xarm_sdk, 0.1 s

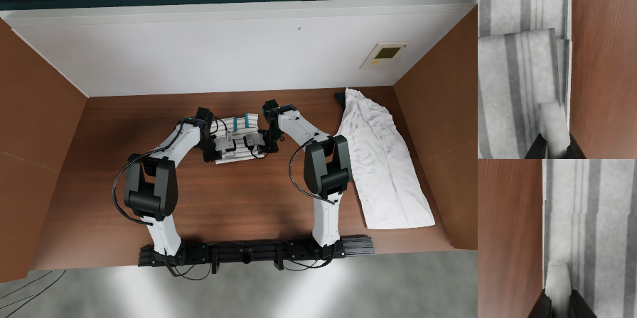R 393 -76 45, -13 31 -94, 99 13 -9, 11. L 371 101 60, -3 -32 -95, -98 -18 9, 12. Camera 62 26 804, 37 -1 -93, -4 -100 -1
right.set_servo_cartesian([392.7, -75.7, 44.9, -174.3, -19.0, 95.7])
right.set_gripper_position(101)
left.set_servo_cartesian([370.7, 100.6, 59.6, 174.3, -18.1, -77.8])
left.set_gripper_position(107)

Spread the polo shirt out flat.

right.set_servo_cartesian([407.2, -71.6, 113.9, -178.8, -20.2, 97.2])
right.set_gripper_position(0)
left.set_servo_cartesian([387.6, 97.1, 128.7, 179.0, -20.3, -79.3])
left.set_gripper_position(0)
